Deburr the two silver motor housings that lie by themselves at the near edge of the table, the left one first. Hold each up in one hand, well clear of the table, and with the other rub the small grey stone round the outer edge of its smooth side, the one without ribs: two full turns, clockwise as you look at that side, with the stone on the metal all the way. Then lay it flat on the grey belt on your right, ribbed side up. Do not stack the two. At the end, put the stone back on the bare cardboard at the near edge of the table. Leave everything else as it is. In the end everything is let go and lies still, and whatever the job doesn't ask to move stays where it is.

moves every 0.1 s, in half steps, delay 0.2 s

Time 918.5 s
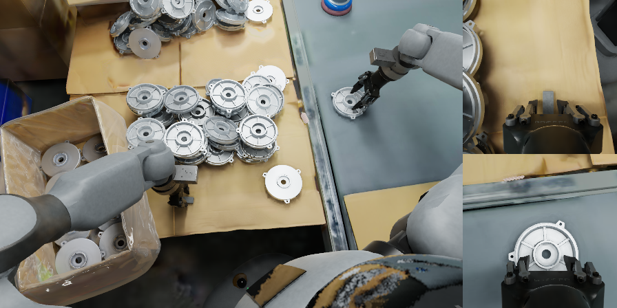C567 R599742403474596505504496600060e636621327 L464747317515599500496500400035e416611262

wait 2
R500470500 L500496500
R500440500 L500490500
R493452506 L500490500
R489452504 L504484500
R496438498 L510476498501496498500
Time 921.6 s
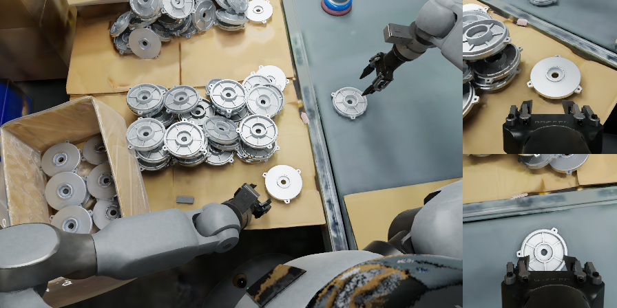C567 R599720403474596505504496600060e643620319 L524735321540577549575503434053e416633261

L516500498497492501500
L521498498497492501500e529482533
L518496499497494501500e531470534
L510496502499496502500
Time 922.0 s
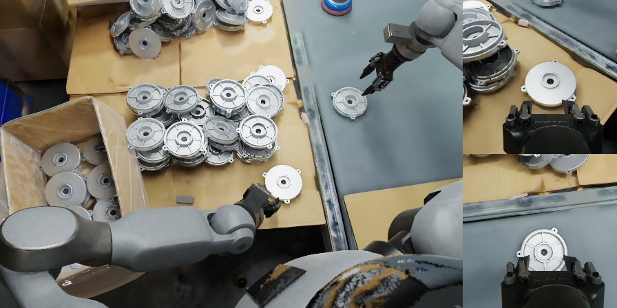C567 R599720403474596505504496600060e643620319 L528735321538578550578502438053e421631266

L506500501497496501500
L509498500498496499500
L510496502498494499500e519486517
L511498500e521484521
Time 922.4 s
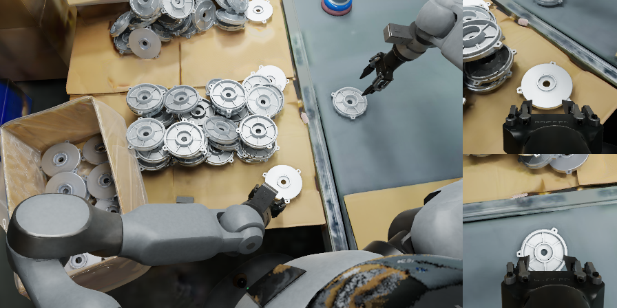C567 R599720403474596505504496600060e643620319 L530735321536579549580501440053e425628271

L505498504
L495502502
L496502500
hold
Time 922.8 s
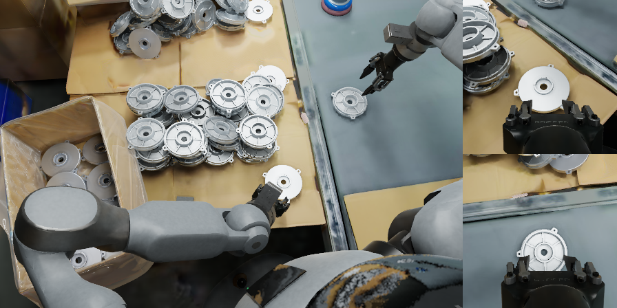C567 R599720403474596505504496600060e643620319 L532734321535579549581500442053e428627273

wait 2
L506502511501498498500
L512504523502498495500
L521508536504500491500
L522508538504500491500
L519508535504498491500
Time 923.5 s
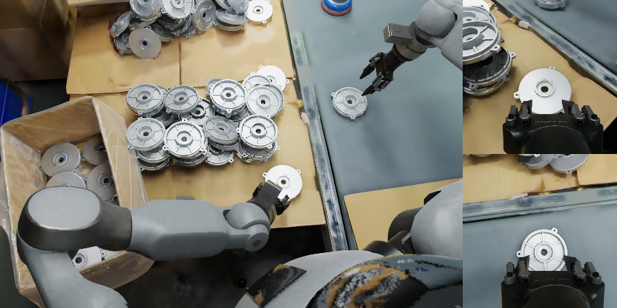C567 R599720403474596505504496600060e643620319 L534735323537578550582499442053e429628274

L515504526503498493500e515498511
L510510517e517494512
L505514513
L503516508501500498500
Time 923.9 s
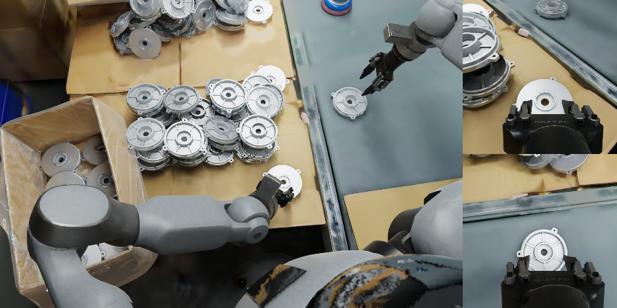C567 R599720403474596505504496600060e643620319 L537737329541575552582496443053e431631275

L506514507
L502512505
L503510503
L502512501
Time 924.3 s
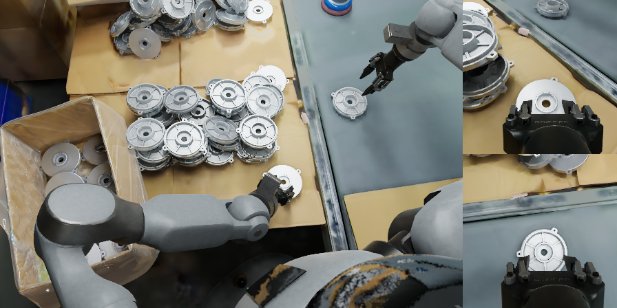C567 R599720403474596505504496600060e643620319 L538740331541574553582495443053e432632276

L501514498
L500506500501500498460
L502502501501500498460e505492504
L501502498500500500460e506490505
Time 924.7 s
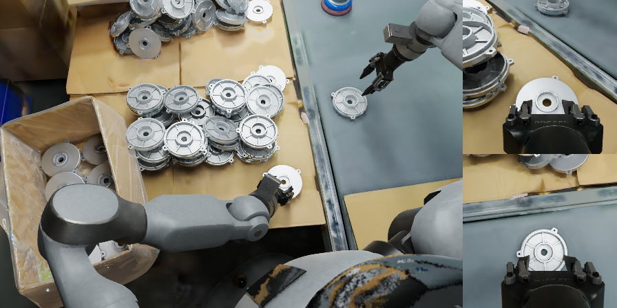C567 R599720403474596505504496600060e643620319 L538742331541574553582495443048e433633276

L501502498499502502460
L501502498500502500460
L501502498500500500460
hold
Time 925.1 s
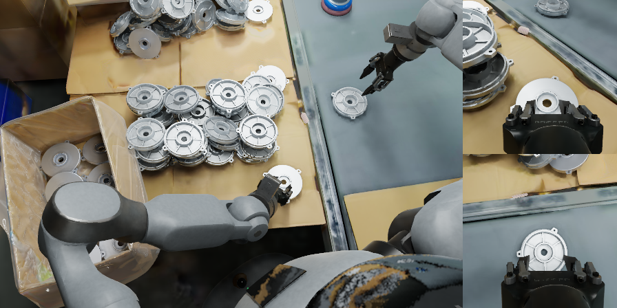C567 R599720403474596505504496600060e643620319 L538742331542574553582495442042e434632277

hold
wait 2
R478488481494502513500 L501498498
R455478462489502524500 L502494496
R468484473494502517500 L502492496
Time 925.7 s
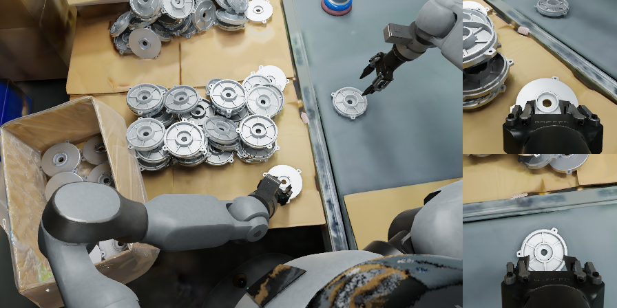C567 R598720402472596504504497600060e643620318 L538742331542574553582495443042e434632277

R467484472494502517500 L502482496499500497490
R454478462489502524500 L502470496
R467484470493500516500 L503470499502500496490
R467486470493500516500 L501462494502496490490
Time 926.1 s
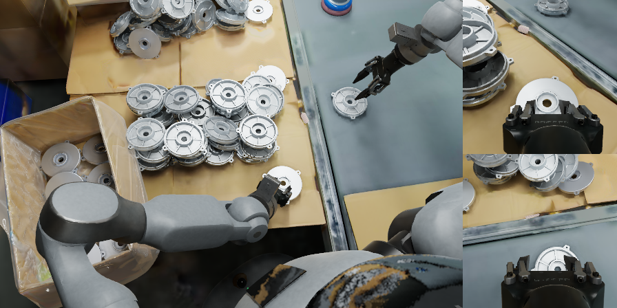C567 R590716395458591499506504600060e645621315 L538741330541574553582494443042e432631276

R453478459489502526500 L493452490501492483490
R470486469492500518500 L498460495501496487490
R472488470493500516500 L495456491501494483490e472480479
R454480460489502524500 L488444488501488474490e458478466
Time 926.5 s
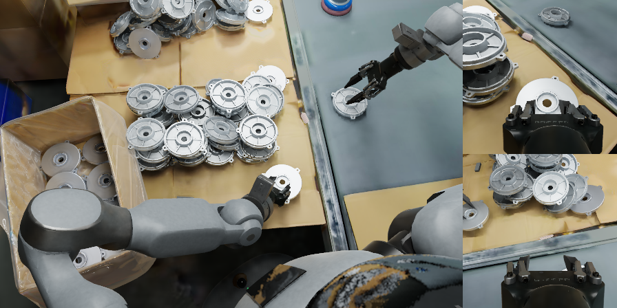C567 R581711388444583493506512599060e647621312 L536734329545571555584489446042e426629272

R469488466493502516500 L485462489499492482490
R469490466493500516500 L489462484498492479490
R454480460489502524500e502488495 L482448486500488471490
R469490466491500516500e502488496 L484460491501490478490e476474476
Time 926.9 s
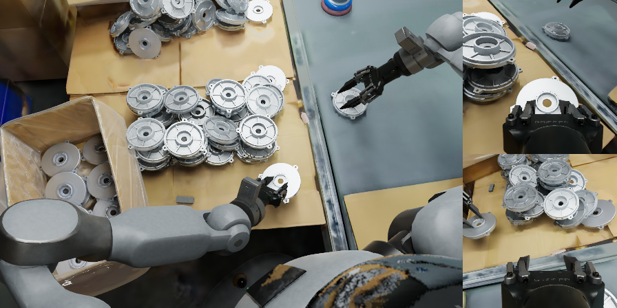C567 R574708382434574490505518598060e648621310 L533726327550565557585477452042e421626267

R472490465491500516500 L491456487501492478490e483466484
R455478458489502524500 L485446485501490474490
R469490466493502516500 L483462488500492480490
R469490466493500516500 L489460486501492478490e482480477
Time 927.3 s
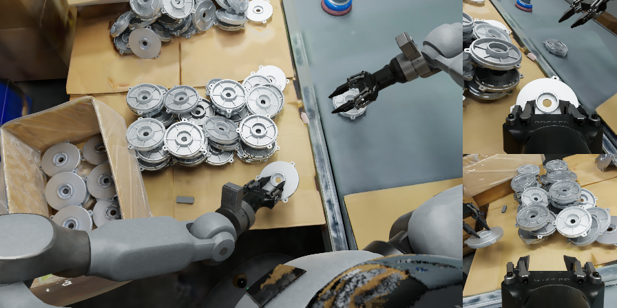C567 R566703375423562486503525597060e648620309 L529718325556555562583462459042e414623260

R457480459489502524500 L483448484500488471490e478476470
R469488466490500517500 L483462488500490480490
R469490466491500516500 L484460491500490480490
R454480460489502524500 L480446491500488471490e472496455
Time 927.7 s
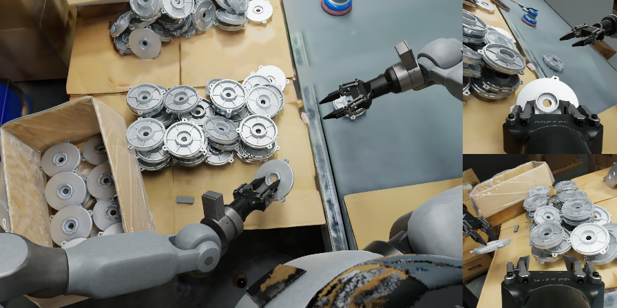C567 R558700368415550483500531595060e649620308 L525710323559546566579449466042e408621253

R467490466490500517500 L485458495501492478490e483490470
R470492465491500516500 L484460497502492481490
R454480460489502524500 L476446500501488474490
R466488463491500516500e495490511 L481456503501490478490
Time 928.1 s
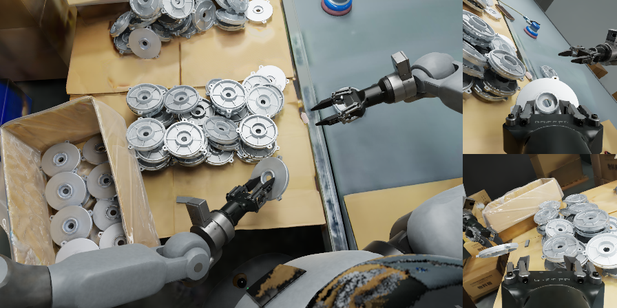C567 R551696362409536481496537593060e649619308 L521703321560538570572437472042e404621245

R466490463491500516500e493490516 L484454506502490477490
R454478460489502524500 L476444509502488472490e485504460
R466490463491500516500 L480456511502490481490e491494476
R468490464491500516500 L481454509503492479490
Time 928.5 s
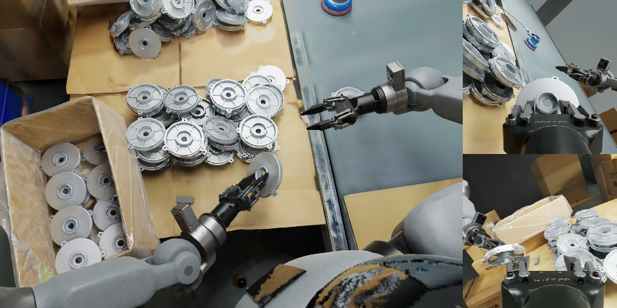C567 R542691354403518481490542590060e648618311 L514694322559526576561423479042e400623235

R456480461489502524500 L474446508502488472490
R466490463490500517500 L479458508502490481490
R466490463490500517500 L481454507503492479490e495494482
R457480459489502524500 L474442510502488470490e495494478
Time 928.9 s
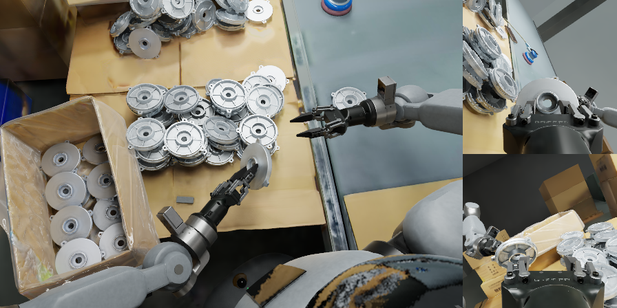C567 R536688348402506481486546588060e646619314 L510687324557519580552416483042e397624228

R465488460491498516500 L479456508502490481490
R464488462490498517500 L482458505500492480490
R456480461489502524500 L476444509502488472490
R465492460491498516500 L481456509504490482490e499492493
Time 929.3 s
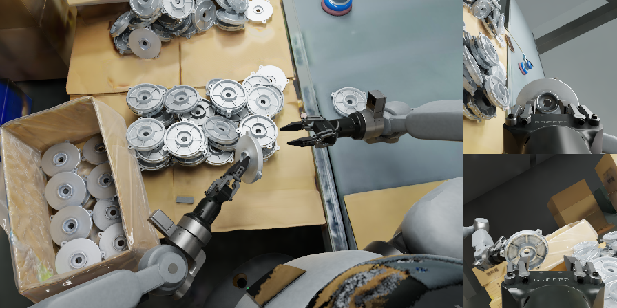C567 R528683342402488483480548585060e641621320 L504679325553510584537408488042e396624224

R470490465491500516500 L489464504504494486490e499482506
R466484469490502517500 L492468503501496487490
R465488460490498517500 L490470502501496487490
R481494478493500510500e490524508 L497474501503498493490
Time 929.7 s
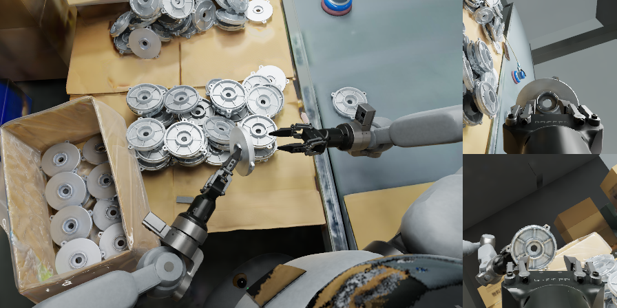C567 R521680336404476485474550583060e637624326 L500673327548504588527404490042e396624221

R484498482495500506500e497524501 L500482500
R484492486496502509500 L499484502502500496490e500488509
R482492481496500509500 L499484502e502488510
R485494485497500507500 L504488500
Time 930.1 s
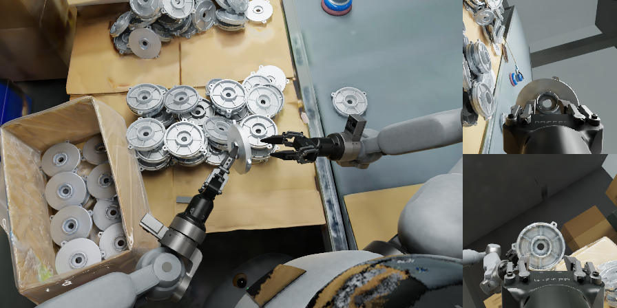C567 R517678331406467486470551580060e634628329 L499671327546502589523403490042e396624220

R488496488498500505500 L503488499503500497490
R491498491496500505500 L502488501
R493496492e503520493 L502490501
R493498492498500504500e507520490 L501488503
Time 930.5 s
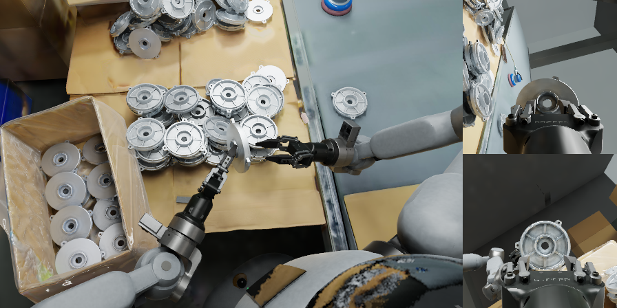C567 R514677329408462487468552579060e632631331 L499670327546501589522403490042e396623220

R494496495498502505500 L501486503501498498490
R492498494 L499488502
R495500496 L503494499
hold
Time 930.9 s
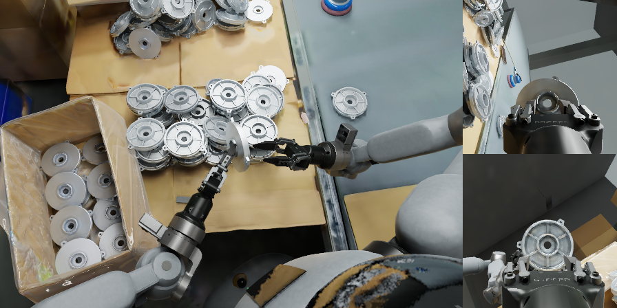C567 R512676327409460488467552579060e632634330 L499669327545501589521403490042e396623220

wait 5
R487490505498500504500
R474478508498498505500
R459468508498498505500
R449464506498500505500
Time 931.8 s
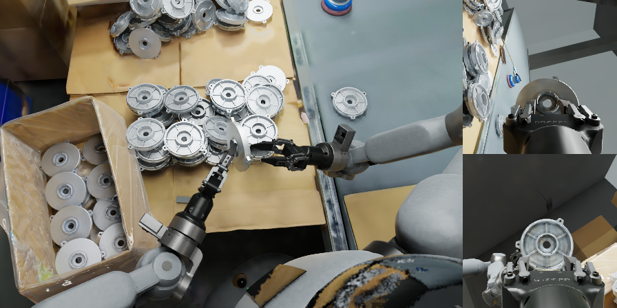C567 R510675327410458488466552578060e631635331 L499669327545501589521403490042e396623220

R463476499e499520497
R482488496e507518490
R494498499
R492498499
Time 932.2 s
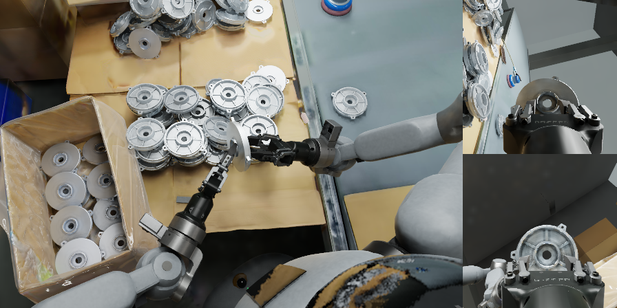C567 R502670328411456488464552577060e629637332 L499669327545501589521403490042e396623220

R492498499
R495496498500500500460
R498498499500500500460e505506494
R500498500502500501460e505506494
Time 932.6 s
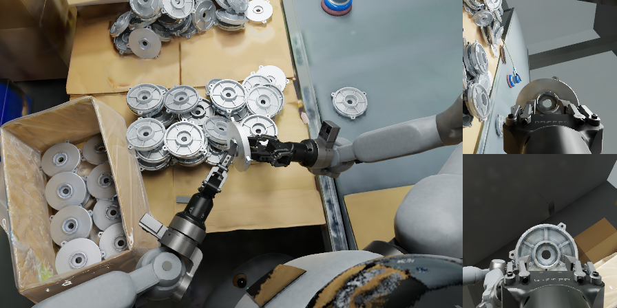C567 R501670327411456489464553577055e629638332 L499669327545501589521403490042e396623220

R500498500500500500460
R500498500500498500460
hold
hold
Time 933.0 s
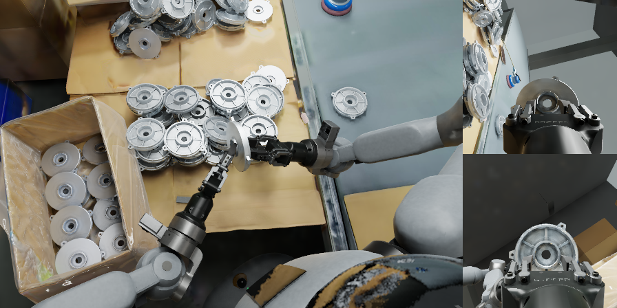C567 R501670328411456489464552577049e630639331 L499669327545500589521403490042e396623220

hold
hold
L500500500500500500514
L500500500500500500513
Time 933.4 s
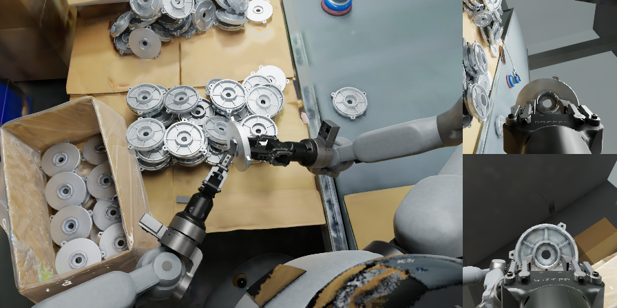C567 R501670328411456488464552577049e630639331 L499669327545500589521403490042e396623220

L500500500500500500511
hold
hold
hold
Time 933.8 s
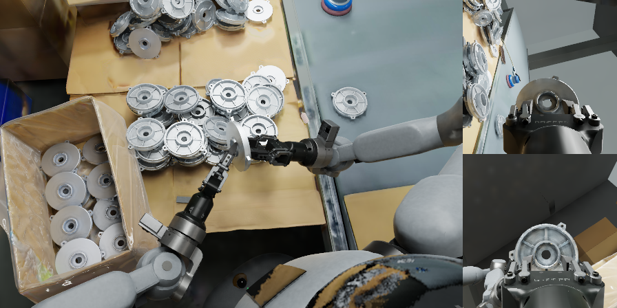C567 R501670327411456488464552577049e630639331 L499668327545500589521403490053e396623220

hold
R502502501 L495500498
R504502502 L491500496
R505502502 L483498494501502503500
R505502502 L476498494500504504500
R506504505503502499490 L469500497502508510483
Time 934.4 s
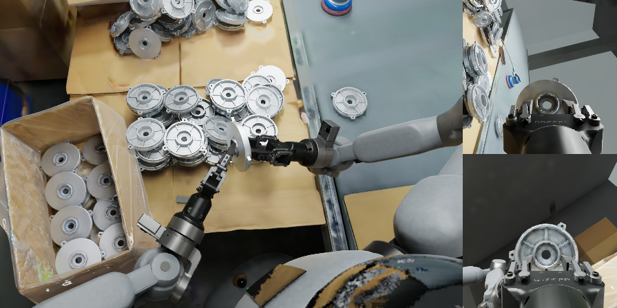C567 R501670327411456488463552577049e630639331 L498668327546500589521403489053e395622218

R508504506e514502484 L466504498502512514483
R511506505503504497490e516502483 L463508503504516520488
R512508508504504495490 L469510506505520524500
R511506505504504495490 L467512509506522527500e503452499
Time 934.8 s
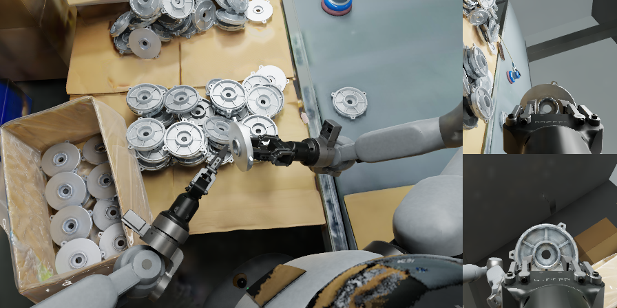C567 R502670328411456488464551578049e631639329 L493668325553502584527405486038e395616213

R509504504503504497490 L467512509507522527500e504454506
R510506502506504496490 L468516512507524529500
R510510502510504493490 L471514511505524528500
R511510505510506493490 L467512514507522529500
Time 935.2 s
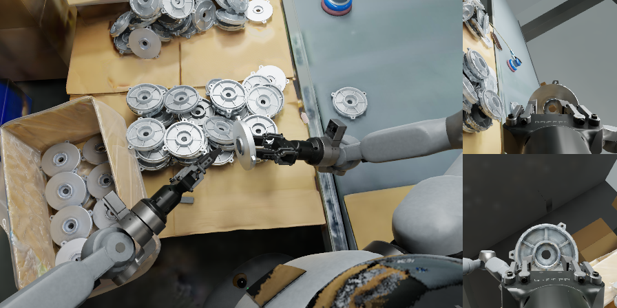C567 R505671329409459489468550581049e633637328 L489669326567510574540412475037e395607212

R511508505509506495490e516492483 L469512510507524527500
R512508503510506493490e517492481 L469512510506524527500
R511508505510506493490 L468512512505522528500
R509508504510506493490 L468512512507524529500
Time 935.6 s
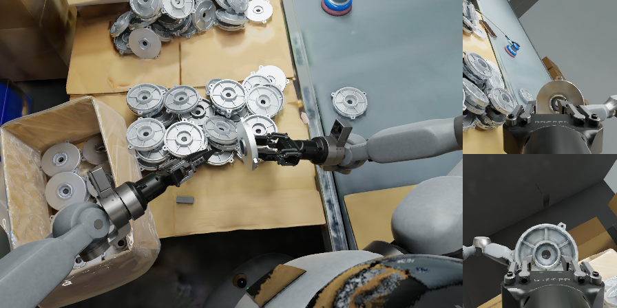C567 R507674330407465490474545586049e636634326 L484672327578523559552424461037e397599217

R507510503510508492490 L470512513507524527500
R509508504510508492490 L467512514506522527500
R510508502510506493490 L469512510506524527500
R509508504511506494490 L469512510507524529500e515480531
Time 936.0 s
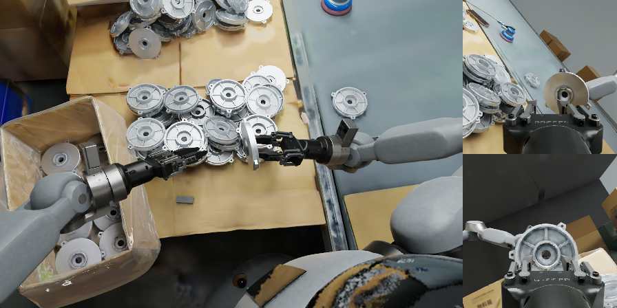C567 R508676330405470491480540589049e638632323 L481674327581534547557435449037e400594222

R509510504512508492490 L469514510507522529500e515482531
R511510505510508492490 L474518508508524526500
R511508505510506493490 L476528505506524527500
R509508504510506493490 L475542502506524527500
